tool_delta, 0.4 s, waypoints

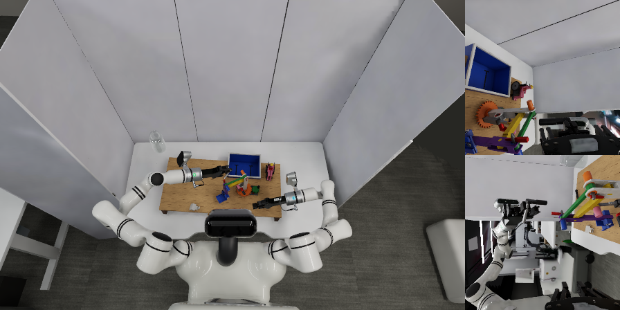R 128 1196 401, -97 17 -17, 17 98 5, 20. L -3 1122 539, 88 38 30, 40 -92 -1, 5. Camera 1510, 2 87 48, 100 -2 0

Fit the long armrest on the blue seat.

R514499491490498467499 L455516523482480478495
